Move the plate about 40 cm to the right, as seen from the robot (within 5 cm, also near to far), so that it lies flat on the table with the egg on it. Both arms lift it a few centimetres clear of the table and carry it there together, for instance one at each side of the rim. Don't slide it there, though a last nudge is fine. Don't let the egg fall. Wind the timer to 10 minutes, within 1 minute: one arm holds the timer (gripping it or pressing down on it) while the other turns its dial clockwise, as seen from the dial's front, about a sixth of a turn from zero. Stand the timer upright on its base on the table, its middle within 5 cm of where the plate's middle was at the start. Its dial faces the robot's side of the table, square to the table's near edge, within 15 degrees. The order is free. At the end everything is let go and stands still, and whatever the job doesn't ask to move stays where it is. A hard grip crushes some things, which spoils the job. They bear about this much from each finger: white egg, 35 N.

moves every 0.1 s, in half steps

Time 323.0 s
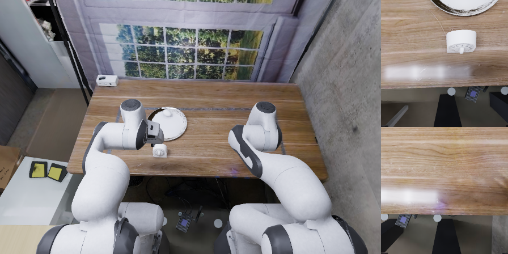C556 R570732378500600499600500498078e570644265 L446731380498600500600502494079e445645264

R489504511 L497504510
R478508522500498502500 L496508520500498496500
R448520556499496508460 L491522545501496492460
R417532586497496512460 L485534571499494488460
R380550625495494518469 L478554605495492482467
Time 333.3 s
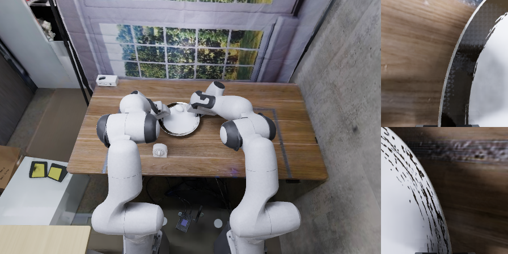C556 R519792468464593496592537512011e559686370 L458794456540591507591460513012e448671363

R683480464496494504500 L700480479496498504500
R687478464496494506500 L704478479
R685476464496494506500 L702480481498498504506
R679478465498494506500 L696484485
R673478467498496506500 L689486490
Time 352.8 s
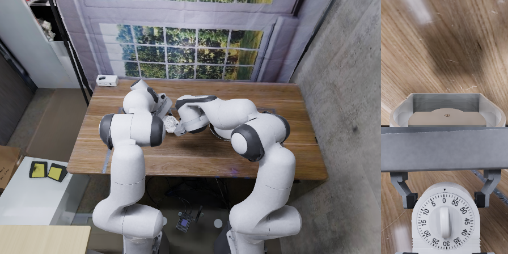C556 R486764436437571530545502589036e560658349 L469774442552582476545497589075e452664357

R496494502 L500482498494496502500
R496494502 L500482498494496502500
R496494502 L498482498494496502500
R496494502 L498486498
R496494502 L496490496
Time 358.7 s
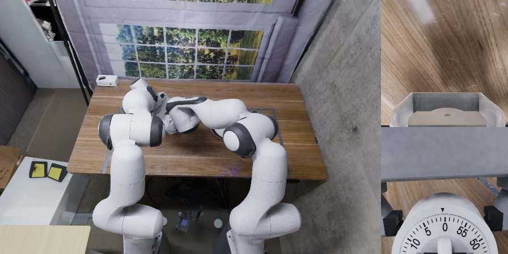C556 R476768441438572531550506587009e554666355 L468772442551582476543500590075e452663356

R504498500450556524500 L504498498
R504498500444566528500 L504498498
R504498500440570530500 L504498498
R504498500439574532500 L504498498
R504498500444568530500 L504498498
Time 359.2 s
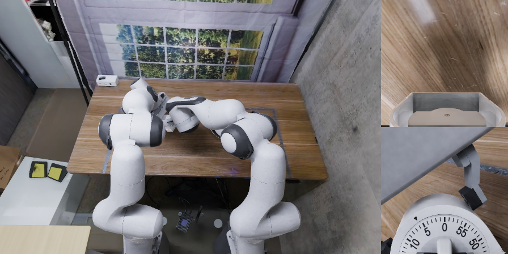C556 R476768441438573530575543551009e552665354 L468772442551582475543500590075e452663356

R504498500448562526500
R504498502460548521500
R504498502473536516500
R504498502485522511500
R504500502491512507500
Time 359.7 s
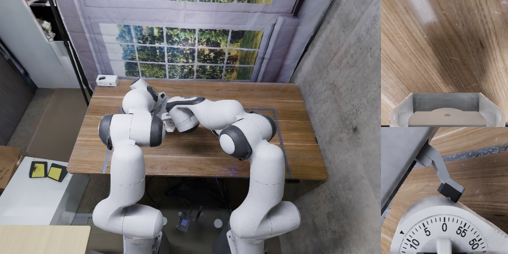C556 R476768440438573530578558522009e551664353 L468772442551582475544500590075e452663356

R504500502496508504500
R504500502498506504500
R504500502
R504500502
R504500502
R504500502
R504500502
R504500502
R504500502
R504500502
R504500502
R504500502500504502527
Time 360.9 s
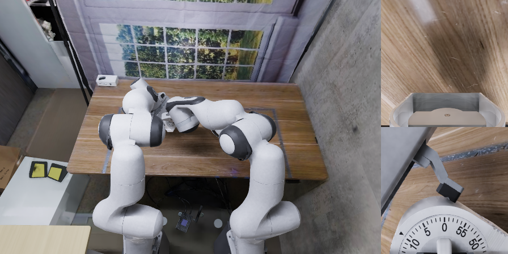C556 R476768440438573530578559520009e551664353 L468772442551582475544500590075e452663356

R504500502500504502527
R500498502500504504518
R490496495 L502500506
R490496495 L500500506
R490496495 L500500506
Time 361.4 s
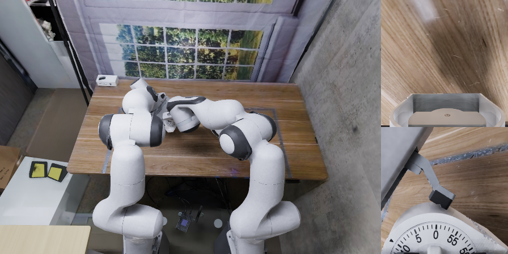C556 R477769441439573530579558519035e551664353 L469772441552582474544501590075e452663356

R490498495 L500500506
R490498495 L500500506
R490498495 L500500506
R501486492 L500500506
R511474487 L500500506
R540442473 L500500506504500500500
R567412459 L499502508504502502500
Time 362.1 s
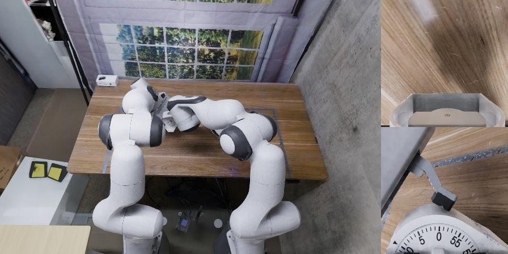C556 R478766441438572531578559519035e552662351 L470771442552581474544500590075e452663356

R599384441 L493506514510514507500
R620366425 L487510519515526511500
R625370417 L478516530527550518500
R619382415 L473520540534568525500
R598412421496498496500 L470530552542580529500
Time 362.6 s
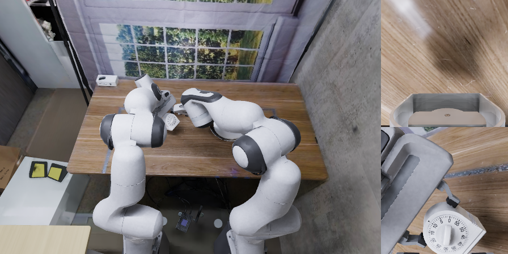C556 R494744436436570532577561519035e559648334 L469770445541588475564492576075e454663355

R580438430496498494500 L471540560544588531500
R554468444496498494500 L471556564546590534500
R537488457496498496500 L471568566544592533500
R527500468494498496500 L471578562542588533500
R520506475494498496500 L470582558538584531500
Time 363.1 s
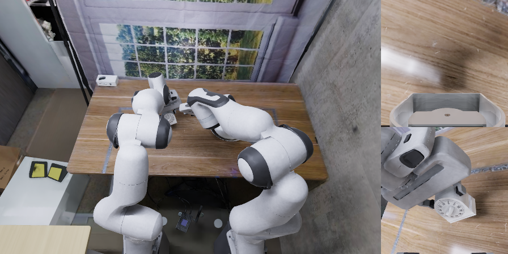C556 R501737430437571532577560519035e561643322 L467775455514598488595490529075e458665357

R520506479 L472580548532570527500
R520504479 L473576536524556522500
R518504479 L474566522517538517500
R518504479 L475558512509524513500
R518504479 L477552508505516510500
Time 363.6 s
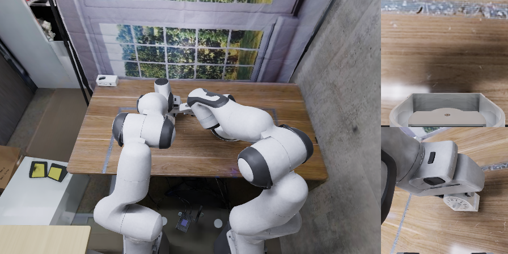C556 R501737430437571532578560519035e561643322 L466784460504600499600496502075e461670360

R518502479 L477548506503510508500
R518502479 L478544504501508508500
R517500481 L480544504501508508500
R513498483 L480540504501508508500
R513498485 L479536506501506508500
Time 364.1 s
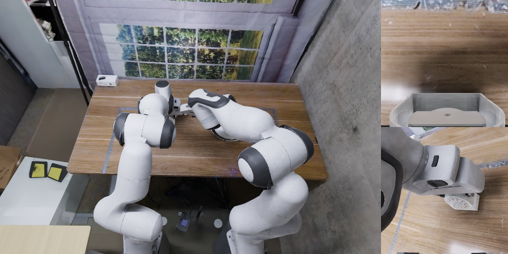C556 R502738429437572531578560518035e561643322 L466787460503600499600497500075e461671361

R511498487 L479532506502506506500
R509498489 L479528508502506506500
R507498488 L479526508502506506500
R505498490 L479526508502506506500
R505498490 L479526508502506506500
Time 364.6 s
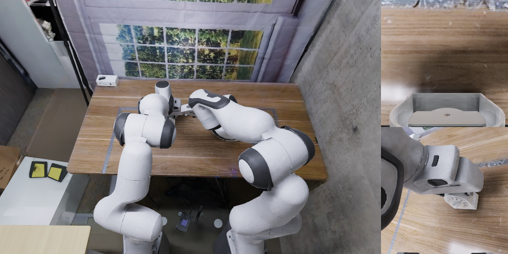C556 R503738429438572531578560518035e561642321 L466788460503600499600497500075e461672361

R503498492 L479526508502506506500
R502500494 L479524508502504506500
R502500494 L483518507
R502500494 L487508507
R502500494 L490508505
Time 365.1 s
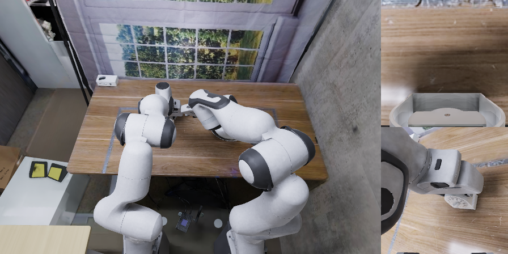C556 R503738428438572531578560518035e561642321 L465790460501600500600499498075e461673362

R502500494 L490508505
R502498494 L490508505
R502498496 L492508505
R502498496 L494508506
L496506504
L498506504
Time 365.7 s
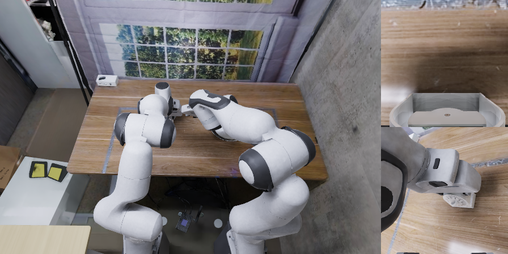C556 R503738428438572530578560518035e562642320 L464790460500600500600500498075e461673362

L498506502
L498506502
L498506502
L498506502
L498506502
L498506502
L500506502
L500506502
L500506500
L500506500500500500514
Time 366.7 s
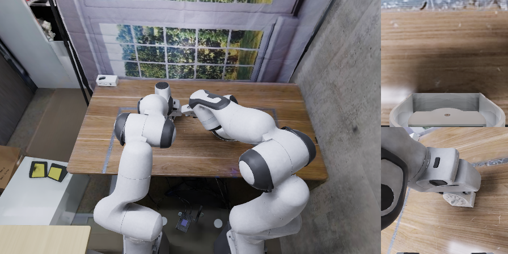C556 R503738428438572530578560518035e562642320 L464790461500600500600500498075e461673362

L500506500
L500506500
L502504500
hold
hold
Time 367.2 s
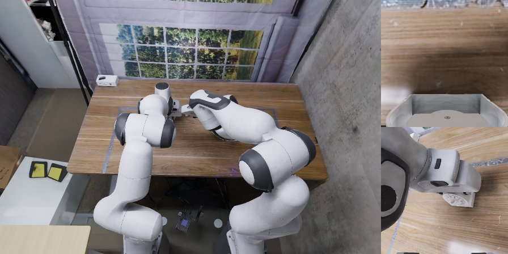C556 R503738428438572530578560518035e562642320 L463791461500600500600500498077e461673363

hold
L504490500
L504482500
L504460500
L504438500
L502406498
L503378490
L503376484
L506386480
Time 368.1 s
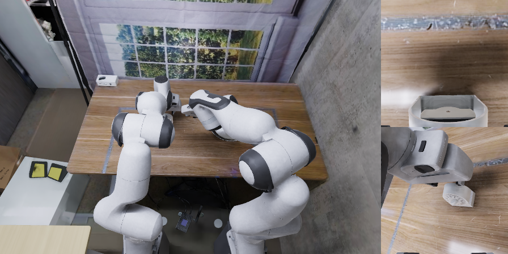C556 R503738428438572530578560518035e562642320 L463779464499600501600501497077e460670360

L506418476
L506450474
L506472474
L506482474
L506482474
L506482474
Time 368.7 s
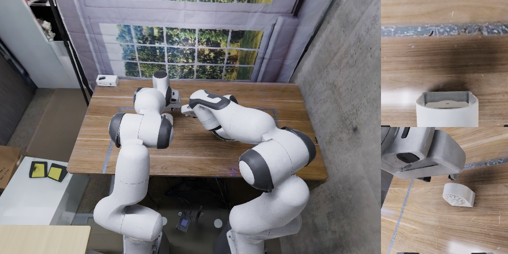C556 R503738428438572530578560518035e562642320 L463773464500600501600500496077e459666357

L506482474
L506482476
L506482478
L505484484
L503490490
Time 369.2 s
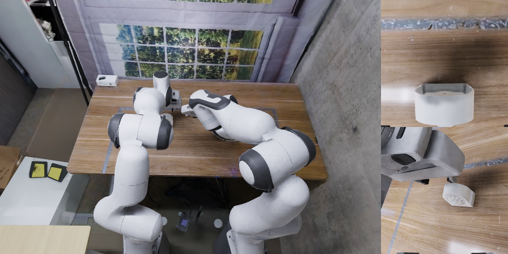C556 R503738428438572530578560518035e562642320 L464771461500600500600500497077e459664356

L500496496
hold
hold
hold
hold
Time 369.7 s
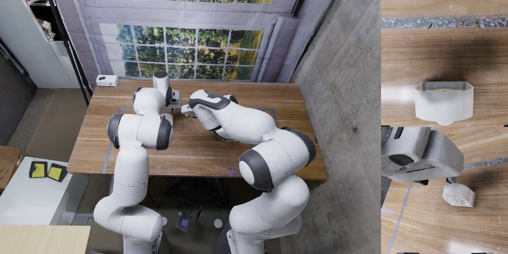C556 R503738428438572530578560518035e562642320 L464771460500600500600500498077e459664355

hold
hold
hold
hold
hold
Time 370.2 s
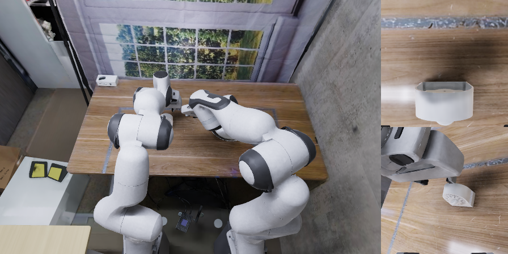C556 R503738428438572530578560518035e562642320 L464771460500600500600500498077e459664355

hold
hold
hold
hold
hold
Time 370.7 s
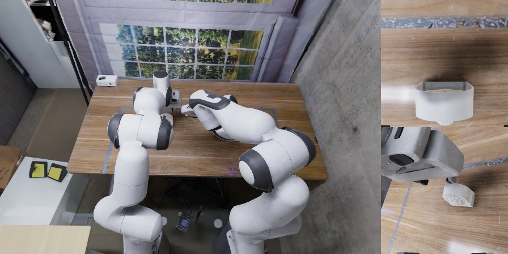C556 R503738428438572530578560518035e562642320 L464771460500600500600500498077e459664355

done
